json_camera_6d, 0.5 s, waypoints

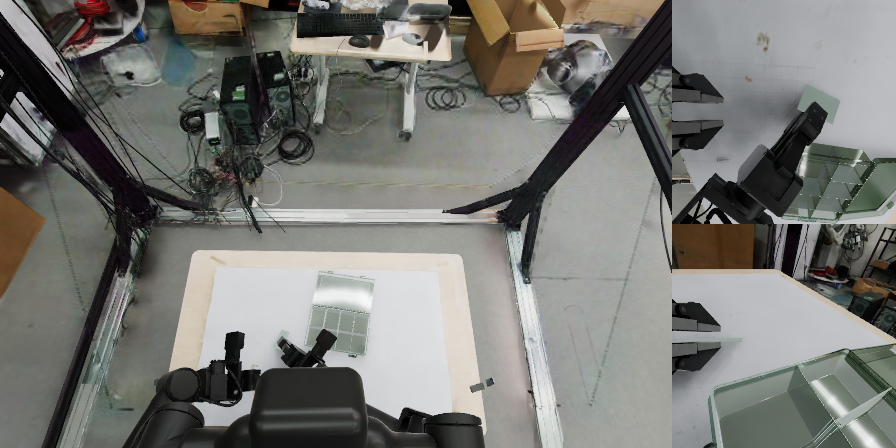R -168 381 1271, -52 -25 82, 58 59 56, 11. L -201 463 1167, 48 32 81, 87 -25 -42, 18. Camera 1329, 0 -47 -88
{"right": {"position": [-0.168, 0.381, 1.271], "rotation": [0.625, -0.764, 0.162, 0.582, 0.594, 0.555], "gripper": 0.011}, "left": {"position": [-0.201, 0.463, 1.167], "rotation": [-0.071, -0.913, 0.402, 0.873, -0.252, -0.418], "gripper": 0.018}}

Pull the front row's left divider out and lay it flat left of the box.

{"right": {"position": [-0.163, 0.383, 1.262], "rotation": [0.624, -0.764, 0.161, 0.582, 0.593, 0.556], "gripper": 0.013}, "left": {"position": [-0.201, 0.463, 1.167], "rotation": [-0.071, -0.913, 0.402, 0.873, -0.252, -0.418], "gripper": 0.024}}
